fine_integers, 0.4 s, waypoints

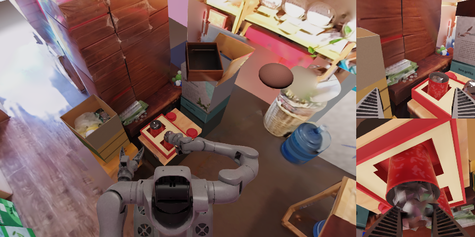R 510 30 147, 61 32 -73, -34 93 12, 51. L 345 255 276, 94 -1 -34, -1 -100 1, 119. Camera -191 -8 1383, 57 -2 -82, -1 -100 1
51004,2973,14673,-3636,23818,3118,5081,34508,25484,27635,25602,31,17928,11915

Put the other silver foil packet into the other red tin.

50956,2930,13304,-3574,23810,3116,4741,34508,25484,27635,25601,31,17928,11915
